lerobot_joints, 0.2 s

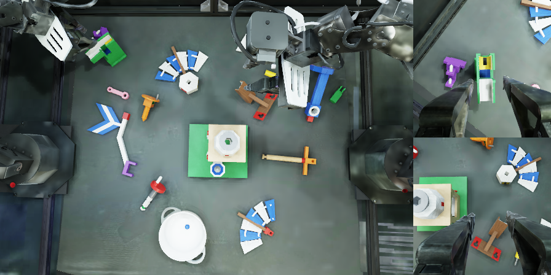R joints -33 -9 16 26 52 -41, 159 -73 238, -2 62 -79, 100 1 -2, 34. L joints 66 -16 40 -21 42 38, 286 288 138, 30 -39 -87, -77 -64 2, 34. Camera 2 -4 694, 9 2 -100, 1 -100 -2
{"right_j1.pos": -32.5, "right_j2.pos": -8.7, "right_j3.pos": 15.7, "right_j4.pos": 25.7, "right_j5.pos": 52.2, "right_j6.pos": -41.5, "right_grip.pos": 57, "left_j1.pos": 66.3, "left_j2.pos": -16.4, "left_j3.pos": 39.9, "left_j4.pos": -21.0, "left_j5.pos": 41.7, "left_j6.pos": 38.0, "left_grip.pos": 56}

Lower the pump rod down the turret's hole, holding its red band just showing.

{"right_j1.pos": -32.3, "right_j2.pos": -8.6, "right_j3.pos": 16.0, "right_j4.pos": 25.7, "right_j5.pos": 52.0, "right_j6.pos": -41.5, "right_grip.pos": 55, "left_j1.pos": 66.3, "left_j2.pos": -16.4, "left_j3.pos": 39.9, "left_j4.pos": -21.0, "left_j5.pos": 41.7, "left_j6.pos": 38.0, "left_grip.pos": 56}
